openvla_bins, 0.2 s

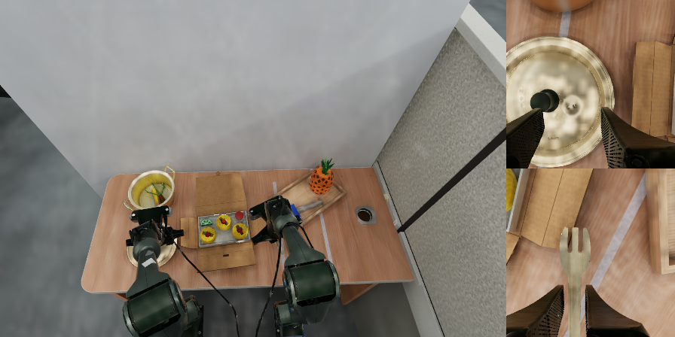R 73 229 973, 1 54 84, 89 -39 24, 16. L -305 229 958, -13 27 95, 97 -15 18, 49. Camera 1001, 0 -56 -83

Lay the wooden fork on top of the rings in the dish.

112 124 130 127 111 103 2 119 132 124 134 115 102 127
